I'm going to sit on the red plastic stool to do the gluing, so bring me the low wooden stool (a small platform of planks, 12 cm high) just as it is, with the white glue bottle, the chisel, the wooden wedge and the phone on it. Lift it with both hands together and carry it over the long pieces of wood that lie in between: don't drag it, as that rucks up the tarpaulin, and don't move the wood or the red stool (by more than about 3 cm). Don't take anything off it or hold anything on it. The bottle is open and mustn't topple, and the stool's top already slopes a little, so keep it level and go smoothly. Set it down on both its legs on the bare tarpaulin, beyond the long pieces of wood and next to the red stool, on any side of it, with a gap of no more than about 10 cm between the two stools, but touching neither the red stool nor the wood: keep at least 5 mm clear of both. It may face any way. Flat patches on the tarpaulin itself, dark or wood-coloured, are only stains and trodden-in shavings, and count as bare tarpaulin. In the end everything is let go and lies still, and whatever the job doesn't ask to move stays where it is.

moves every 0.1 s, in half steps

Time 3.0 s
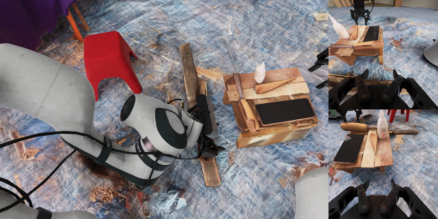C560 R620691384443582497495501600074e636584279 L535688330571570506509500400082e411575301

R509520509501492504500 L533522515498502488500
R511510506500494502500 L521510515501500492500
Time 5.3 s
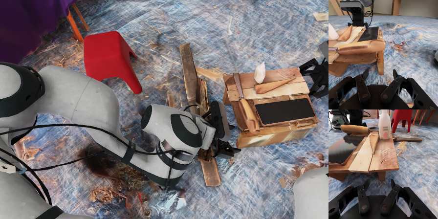C560 R607703383427568492490501600074e641601283 L551700333579561505507500400082e414604316

R436492506501504530500 L558516511500498488500
R446482506500504526500 L550506508500498490500
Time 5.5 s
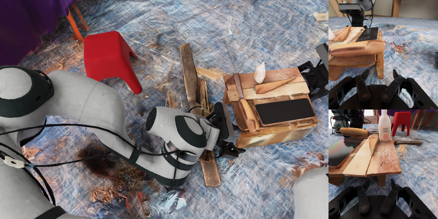C560 R603705383423563492490502600074e642604283 L555701333581559505507500400082e415609317

R453476507501504522500 L542500508501498492500
R465474507501504518481 L531496507501498494473
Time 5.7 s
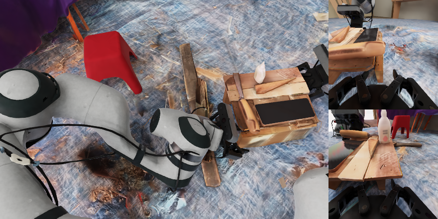C560 R601705383421560491490502600073e642606283 L558702333581558505507500400081e417613318

R471474507502504516481 L524494508501498494473
R479474505502504512484 L513492508501498496476
